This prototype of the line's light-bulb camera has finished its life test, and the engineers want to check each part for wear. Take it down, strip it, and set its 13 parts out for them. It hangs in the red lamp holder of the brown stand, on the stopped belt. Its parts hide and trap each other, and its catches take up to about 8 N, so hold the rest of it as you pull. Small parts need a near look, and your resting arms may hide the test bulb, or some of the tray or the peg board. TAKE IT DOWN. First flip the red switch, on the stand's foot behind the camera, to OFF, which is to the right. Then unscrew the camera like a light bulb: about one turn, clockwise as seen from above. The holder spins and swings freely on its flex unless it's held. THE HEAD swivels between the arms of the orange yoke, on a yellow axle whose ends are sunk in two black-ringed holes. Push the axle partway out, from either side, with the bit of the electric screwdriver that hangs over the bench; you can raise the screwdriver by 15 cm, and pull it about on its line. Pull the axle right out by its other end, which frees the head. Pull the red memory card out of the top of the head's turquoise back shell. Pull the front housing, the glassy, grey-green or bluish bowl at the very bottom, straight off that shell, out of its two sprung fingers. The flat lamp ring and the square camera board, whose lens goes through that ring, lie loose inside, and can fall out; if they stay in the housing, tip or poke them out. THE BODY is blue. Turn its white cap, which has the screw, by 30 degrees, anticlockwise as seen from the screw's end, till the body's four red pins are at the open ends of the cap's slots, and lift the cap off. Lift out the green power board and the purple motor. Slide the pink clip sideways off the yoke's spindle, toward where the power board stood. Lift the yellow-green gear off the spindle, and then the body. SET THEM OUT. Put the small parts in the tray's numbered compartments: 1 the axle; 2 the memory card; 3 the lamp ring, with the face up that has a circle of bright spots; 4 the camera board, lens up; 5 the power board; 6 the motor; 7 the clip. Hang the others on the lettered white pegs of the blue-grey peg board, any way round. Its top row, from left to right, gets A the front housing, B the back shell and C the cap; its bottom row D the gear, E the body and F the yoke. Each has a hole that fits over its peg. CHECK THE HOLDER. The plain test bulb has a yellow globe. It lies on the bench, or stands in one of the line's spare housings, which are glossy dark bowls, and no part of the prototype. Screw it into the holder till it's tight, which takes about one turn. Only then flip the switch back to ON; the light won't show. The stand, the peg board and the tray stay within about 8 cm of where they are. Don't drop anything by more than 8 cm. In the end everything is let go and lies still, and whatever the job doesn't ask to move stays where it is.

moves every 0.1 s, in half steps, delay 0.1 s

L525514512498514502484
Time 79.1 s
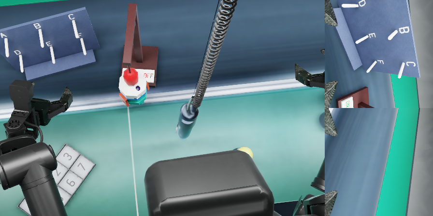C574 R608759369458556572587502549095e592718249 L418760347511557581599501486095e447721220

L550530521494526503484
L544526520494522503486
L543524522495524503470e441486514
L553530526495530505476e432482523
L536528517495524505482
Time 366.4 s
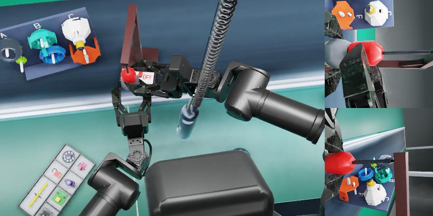C574 R474747346409534525526500597040e602697285 L475759348483516597599502516054e441720217

R504502503500516500490 L506500497500466500490
R505500505500516500490 L506498499502466502490
R505500505500510500490 L508498501502482502490e526504530
R505500505 L510498501e496500518
R505500505 L510498501
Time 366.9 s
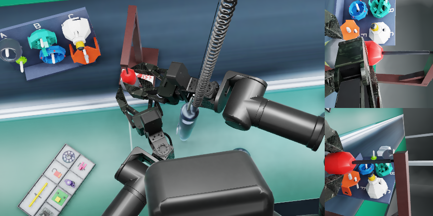C574 R474747346412534534536500593040e603699283 L474759348459516590591501541054e455723222

R503500505 L508500499
R503500505 L508500499
R503500505 L508500499
R504500503 L508500499
R504500503 L508500499
R504500503500500498519 L508500499
R504500503500500498519 L508500499
R502498502500500500515 L504498501
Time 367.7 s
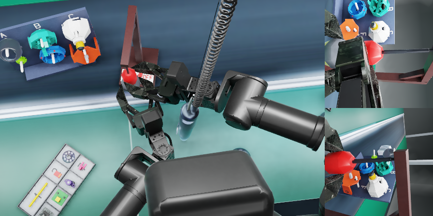C574 R475747347413534535537500593047e603698283 L475759348460516590591502541054e454723222

R499502496500500500507
R499502496
R499502496
R499502496
hold
R499502496500490500500 L502500500500516500490
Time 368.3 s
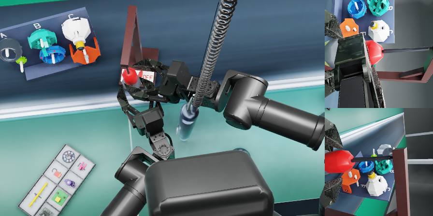C574 R475747347413534535537500593058e603698283 L476759348460516590591502540054e453722222

R498502498500482500500 L504500503500532500490
R501498508500482500500 L498500498500536502490
R499496506502482500500 L499500496500534500490
R499496506502482500500 L496500497500534500490e422478495
R499498506500482500500 L496500497500534500490e425476500
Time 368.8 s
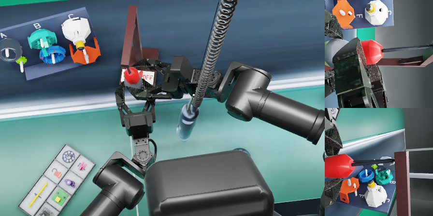C574 R474747345408534520522501598058e602697286 L478759348488516598599502512054e439719219

R499496506502482500500 L496500499500534502490
R499496506502482500500 L494500499500534502490
R499498506502482498500 L494500501500534502490
R499496506502482498500 L494500501500534500490
R497494506502482500500 L494500501500534500490
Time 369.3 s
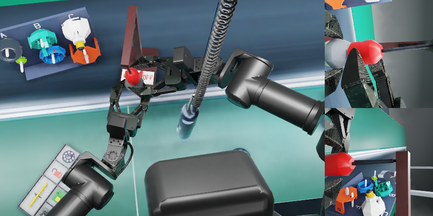C574 R475748345406534503504500600058e597695290 L480759348521516596598502478054e423713221

R497496506502482500500 L492500503500534502490
R497498506500482500500 L491500505500534502490
R497496506500482500500 L491500505500532502490e479486519
R497496506502482500500 L491500505500532502490e487490520
R497496506502482500500 L490500503500532500490
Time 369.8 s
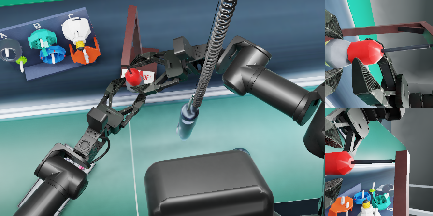C574 R475747344407534486486501599058e590693294 L481759347553516584584502446054e415708226

R497498506502482500500 L489500505502532500490
R495498503502482500500 L489500507500532500490
R495498503500482500500 L489500507500532502490
R495496505500482500500 L491500507500532502490
R493494507502490500492 L491500509500532500490
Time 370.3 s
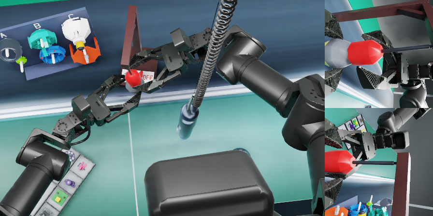C574 R475748343411534470468501595058e578692298 L482759346577516561562502421054e414706235

R491494507502498500492 L491500509500532500490
R497496504500500500494 L490500511500516500490
R499496506 L490498513
R499496506 L493500505
R499496504 L494500503
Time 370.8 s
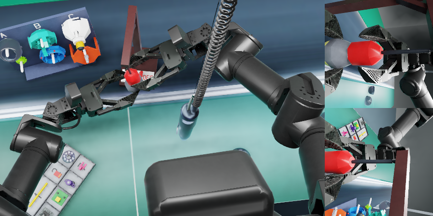C574 R475748344412534467465500594052e573691299 L482759346587517546546503411054e417707244

L494500503
L494500503
L495500503
L495500503
L495500503
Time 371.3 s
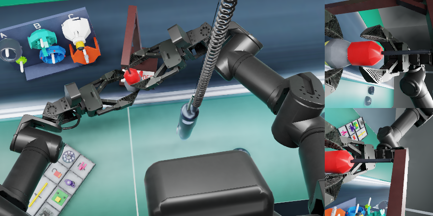C574 R474747344412534467465500594052e573691299 L482759346587516546546502411054e417707244

L498500502
hold
hold
R500500500500500500476
R500500500500500500476
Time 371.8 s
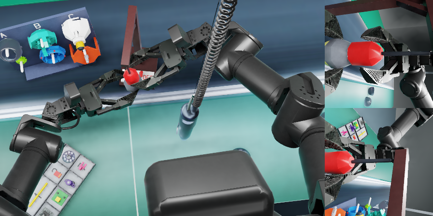C574 R475747344412534467465500594049e573691299 L481759346587516546547502412054e417707244

R500500500500500500481
R500500502500500500486
R500500502500500500486
R500500502500502500486
R500500502500508500490 L500498500500484500490
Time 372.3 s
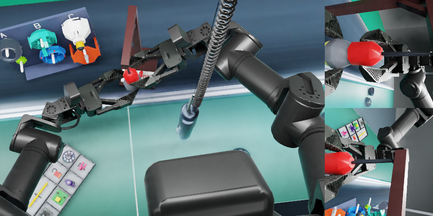C574 R475747344412534467465500594042e574691299 L481759347587516547547502412054e416707243

R500500502500516500490 L500498502500470500490
R501502496500518500490 L501502494500468500490
R503504494500516500490 L503502492500466500490
R503502494498516502490 L503502492498466498490
R503502496498516502490 L503500494498466498490
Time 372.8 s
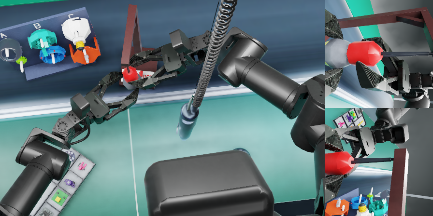C574 R474747345408535481479499598042e585692296 L480759348570516570570503429054e414707233

R503502496498518500490 L501500496500466500490
R503502496498518500490 L501500494500466500490
R502502498500516500490 L501500496500466498490
R504500499500516502490 L503500496500466498490
R504500501498518502490 L500498498500466500490e539524465
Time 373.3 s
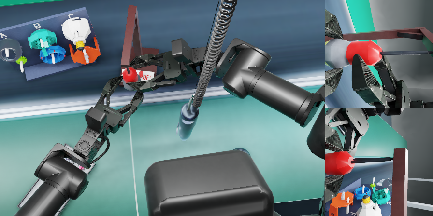C574 R474747345406535494493499600042e593694293 L479759349546516587588503453054e415708224

R504500501498518500490 L500498498500466500490e545526468
R502500500500518500490 L500498498500464498490
R504500501500518500490 L500498498500466498490
R504500501500518502490 L500498498500466498490
R504500501500518502490 L500498498500464500490
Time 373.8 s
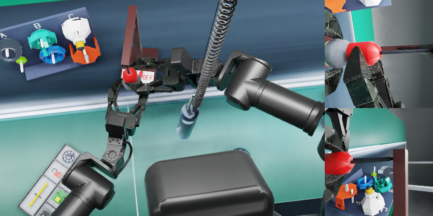C574 R474747346407534512512500599042e599695289 L477758349512516598599503487054e428715218

R504500501498518500490 L500498498500464500490
R504500501498516500490 L500498498500466498490
R504500503500518500490 L500498498500466498490
R504500503500518500490 L500498500500464500490
R504500503500518500490 L500498500500464500490
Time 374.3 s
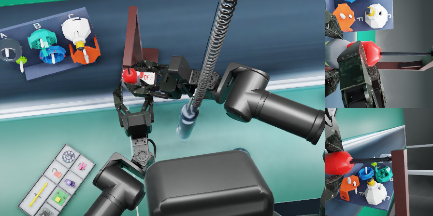C574 R474747346409534525527500596042e602697285 L476758348482516597598502518054e442720217

R500500500500500500490 L500500500500500500490
R500500500500500500490 L500500500500500500490
L494500497500492502490
hold
hold
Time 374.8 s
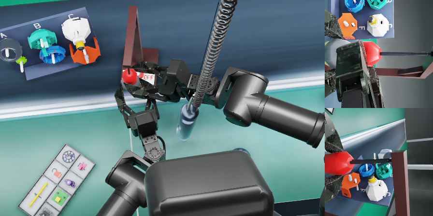C574 R474747346411535530532500595043e603698284 L475758348469516594595502531054e450722218

hold
R500500502500500500516 L500500502500500500523
R500500502500500500516 L500500502500500500523
R500500500500500500514 L500500500500500502519
R497500495500500500506 L500500500500500502508
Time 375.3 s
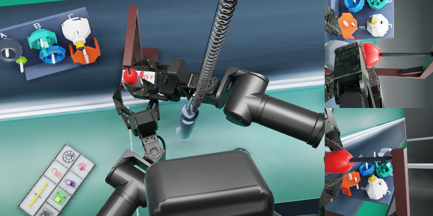C574 R474747347412535531533500594054e603698284 L475758348469516594595502531071e450722218

R497500495
R499502494
R499502496
R499502496
R519494493500488500500 L508496473
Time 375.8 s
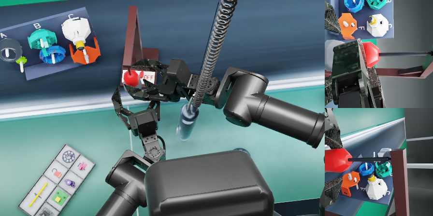C574 R474747347412535531533500594057e603697284 L475758348469516594595503531076e450722218

R538486489500478500500 L515492448
R554482506502480500500 L508496430498506498500
R551480507502480500500 L492496428496510497500e440480449
R535486509502488500500 L487500448498506500500e448482466
R533510523501504494485 L480496453498508498500
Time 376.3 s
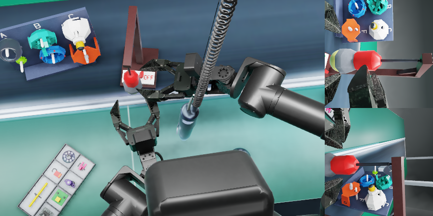C574 R482744343407534514515501599057e608693285 L475756335472517595596502528076e443719209

R535532527497510490485 L470496443496514497500
R540542530495512489488 L459496436496514499500
R527526520499508494495 L476500458498508500500
R515536520499508494478 L476500458498510498500
R510554528497510492478 L467496447496512497500
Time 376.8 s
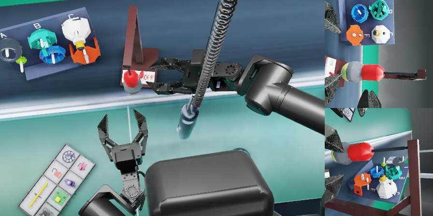C574 R490751348411540519522501598041e609692284 L469755324481518596598501519076e429711200

R508566531495512489483 L459498436496514499500
R503540519497508494493 L478498458498510498500
R501540518497508494482 L490502482e494486483
R502558529497512490483 Le508498489
R502568529498512488489
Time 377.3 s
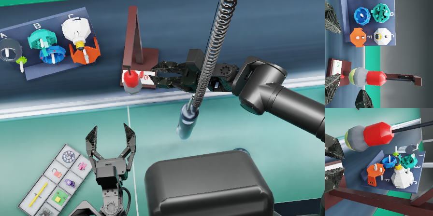C574 R491762354415546525529502596018e605695285 L463754315489520597599500511076e419703195

R495566523496514487493
R495568523496516487500
R489560519495514489500
R494540511497510492500
R494530511497508494500
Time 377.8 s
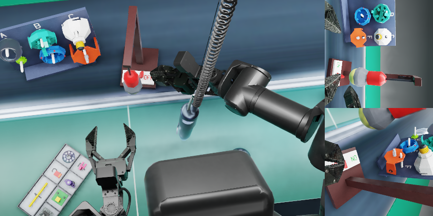C574 R491780361425557534542501591000e594699287 L463754314489520597599500511076e419703194

R498532514497508494500
R496530514499508494500
R496522514499508496500
R497518510499506496500
R499514510
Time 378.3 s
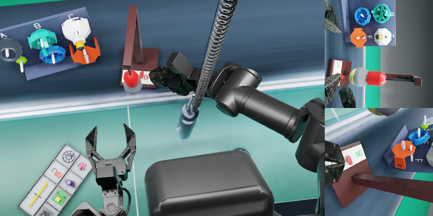C574 R490787363431562537548500588000e588701287 L463754314489520597599500511076e419703194

R499512510498504498500
R499510510
R497508510500504498500
R498508512500504498500
R499504508
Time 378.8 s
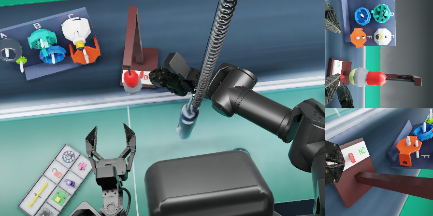C574 R490791365433564538550501586000e584702287 L463754314489520597599500511076e419703194

R501498506
R501496506
R501496506
R501496506
R501496506
R501498504
hold
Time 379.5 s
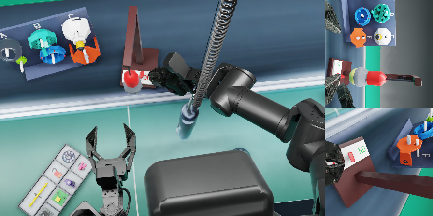C574 R490791365434564539551501586000e583702288 L463754314489520597599500511076e419703194

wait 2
R488504502500502498500
R475510505
R464506501
R466502499
R468500500
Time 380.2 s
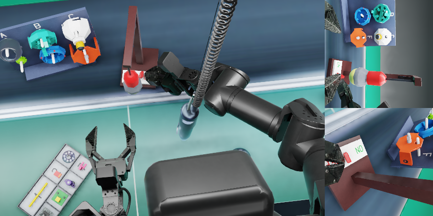C574 R487793366435565540552500585000e578702288 L463754314489520597599500511076e419703194

R468498500
R466494499
R464494497
R474494496
R484494496
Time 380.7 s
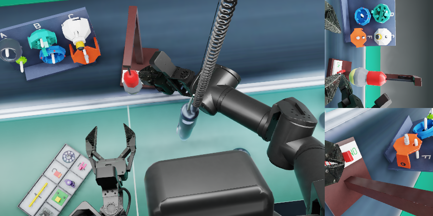C574 R481794367436565540552500585000e573702289 L463754314489520597599500511076e419703194

R488494496
R488494496
R512486490
R537476483
R567480483
R585486486
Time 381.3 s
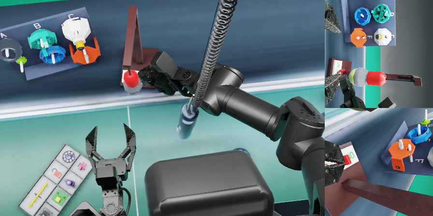C574 R483789365434564539551500586000e579702288 L463754314489520597599500511076e419703194

R554494491
R554492491
R562480487
R574478492
R553490495
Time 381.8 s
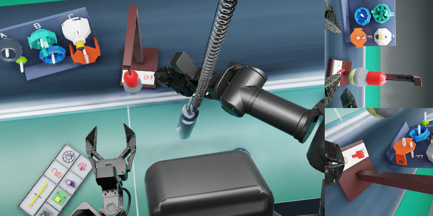C574 R496783362434564539551500586000e595699286 L463754314489520597599500511076e419703194

R543492494
R542492492
R543492496
R535496495
R529498494
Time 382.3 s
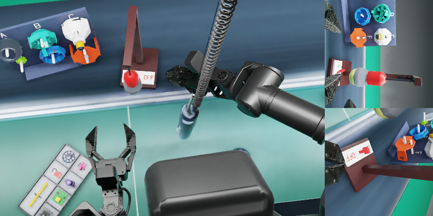C574 R505779361434564540551500586000e604696284 L463754314489520597599500511076e419703194

R527500496
R525500495
R523500495
R523500495
R523500497
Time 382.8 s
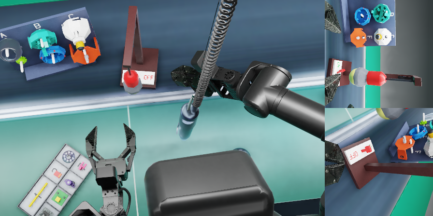C574 R509777360434564540551500586000e608695283 L463754314489520597599500511076e419703194

R517504496
R512506498
R508508497
R508508497
R508506497
R508506497
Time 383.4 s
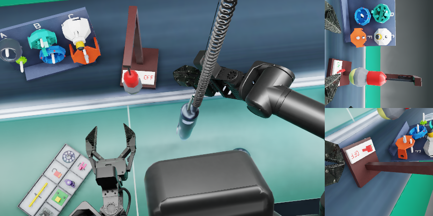C574 R510776360434564540551500586000e609694283 L463754314489520597599500511076e419703194

R506504499
R504504501
hold
hold
hold
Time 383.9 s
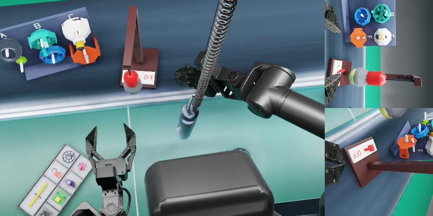C574 R511777360435565540552500586000e610694282 L463754314489520597599500511076e419703194

hold
R512490498500500500524
R525480497502500500524
R535474499502500500540
R533474498500500500532
R533474498500500500540
R533474498500500500533
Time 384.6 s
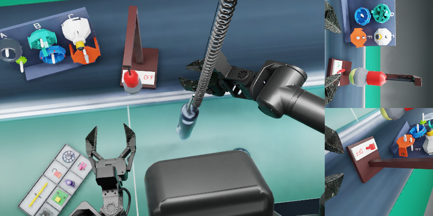C574 R517772359434564540552500586044e616690281 L463754314489520597599500511076e419703194

R532474500500500498540
R532474500500500498533
R518480502502500500523
R508492503502500500511
R498496500
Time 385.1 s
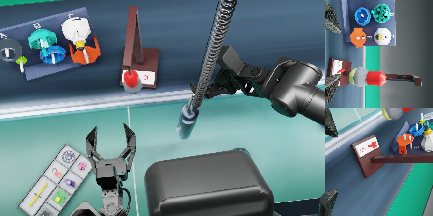C574 R524768359435565540552500585093e621686279 L463754314489520597599500511076e419703194

hold
hold
hold
hold
hold
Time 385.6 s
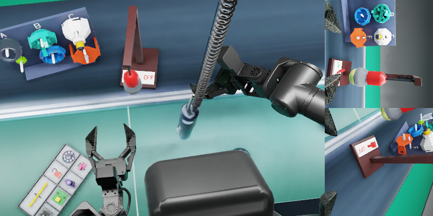C574 R524767359435565540552499586095e621686279 L463754314489520597599500511076e419703194

hold
hold
hold
hold
hold
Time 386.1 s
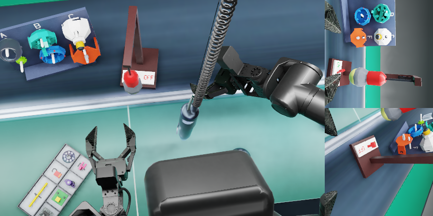C574 R524767359435564540552499586095e621686279 L463754314489520597599500511076e419703194

hold
hold
hold
hold
hold
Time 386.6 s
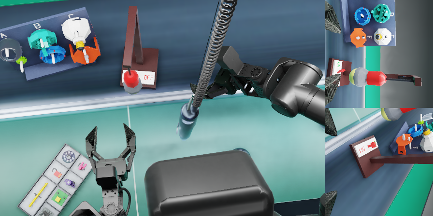C574 R524767359435564540552499586095e621686279 L463754314489520597599500511076e419703194

done
